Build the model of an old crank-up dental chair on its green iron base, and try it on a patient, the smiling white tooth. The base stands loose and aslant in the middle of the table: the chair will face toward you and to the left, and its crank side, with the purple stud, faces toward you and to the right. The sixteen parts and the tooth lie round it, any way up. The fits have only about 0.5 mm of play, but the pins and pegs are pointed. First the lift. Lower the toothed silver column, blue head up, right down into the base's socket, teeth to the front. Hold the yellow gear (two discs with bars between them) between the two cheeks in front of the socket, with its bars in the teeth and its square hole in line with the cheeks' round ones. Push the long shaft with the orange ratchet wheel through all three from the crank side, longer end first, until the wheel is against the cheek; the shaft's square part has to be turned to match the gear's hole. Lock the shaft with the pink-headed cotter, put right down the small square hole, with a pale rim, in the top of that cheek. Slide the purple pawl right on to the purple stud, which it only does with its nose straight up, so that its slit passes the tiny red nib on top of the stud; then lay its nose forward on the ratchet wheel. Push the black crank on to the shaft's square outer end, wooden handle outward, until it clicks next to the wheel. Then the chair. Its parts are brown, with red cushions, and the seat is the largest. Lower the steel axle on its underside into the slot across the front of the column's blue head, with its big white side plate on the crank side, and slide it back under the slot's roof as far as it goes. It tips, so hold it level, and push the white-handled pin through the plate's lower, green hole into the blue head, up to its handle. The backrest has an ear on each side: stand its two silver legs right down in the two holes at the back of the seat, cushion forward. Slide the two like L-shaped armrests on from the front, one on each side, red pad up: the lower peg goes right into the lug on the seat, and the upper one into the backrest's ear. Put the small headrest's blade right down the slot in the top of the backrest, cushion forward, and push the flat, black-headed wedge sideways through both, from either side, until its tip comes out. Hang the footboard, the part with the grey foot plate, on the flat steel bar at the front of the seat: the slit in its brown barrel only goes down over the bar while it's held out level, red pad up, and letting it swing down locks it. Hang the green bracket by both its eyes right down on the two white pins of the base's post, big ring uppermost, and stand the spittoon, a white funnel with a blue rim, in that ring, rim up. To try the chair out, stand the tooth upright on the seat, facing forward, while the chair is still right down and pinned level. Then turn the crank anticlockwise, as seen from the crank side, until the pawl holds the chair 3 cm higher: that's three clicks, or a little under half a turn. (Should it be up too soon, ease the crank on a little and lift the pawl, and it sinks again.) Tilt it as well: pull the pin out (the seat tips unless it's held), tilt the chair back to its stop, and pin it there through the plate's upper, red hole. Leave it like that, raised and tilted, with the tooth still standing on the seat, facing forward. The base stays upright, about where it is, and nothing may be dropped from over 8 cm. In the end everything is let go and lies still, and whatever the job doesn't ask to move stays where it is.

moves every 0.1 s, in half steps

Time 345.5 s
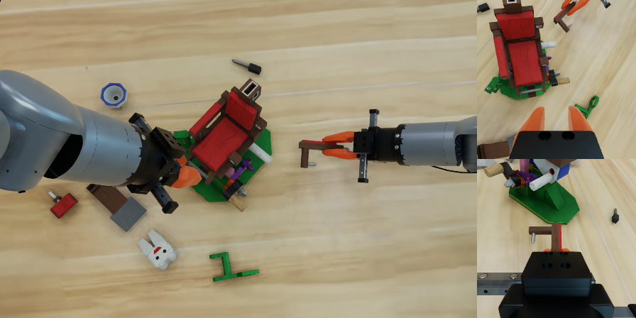C573 R535679311423561520493522403014 L483633284543589513440518578023

R495488493510496503490 L505484474503508492500
R495488493510496503490 L503484474501508492500
R495488493512496503490 L501484474503508492500
R495488495512496503490 L503484474503508492500
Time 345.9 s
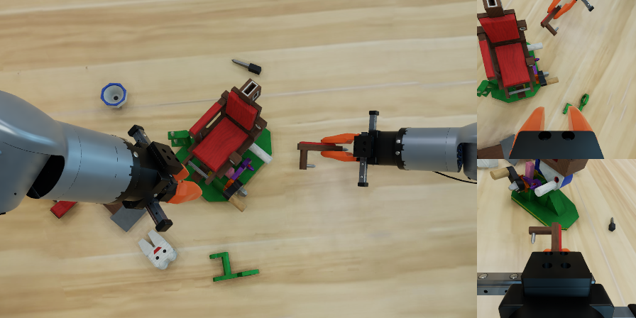C573 R534677310421558522495529405014 L484630279549586512446520582023

R495488493510496503490 L504484472501508494500
R497490496506498503490 L504490482501506496500
R495488493510496501490 L505492480503506494500
R493482491516494502490 L507490475503508490500
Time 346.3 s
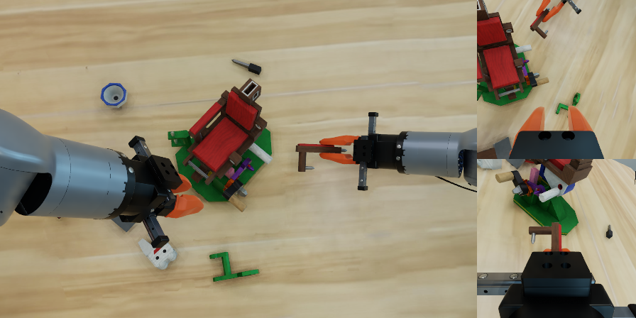C573 R533675308420555524497536407014 L485628275553584510451521584023

R491482489518494502490 L508488471503510488500
R491482489518496502490 L507490473503510490500
R493488491512496502490 L503494480503506494500
R491486489512496502490 L503498488503506494500
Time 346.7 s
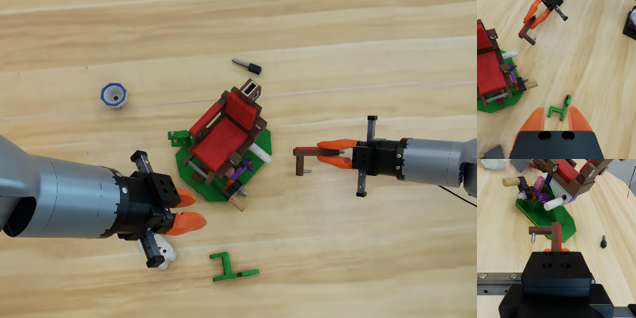C573 R532672306419551527499546411014 L487627270559580508457522588023

R489478489518494502490 L507502489503506494500
R488476484520494503490 L507504491503504494500
R490482487516496502490 L507502491501504494500
R490484485514494500490 L503500494
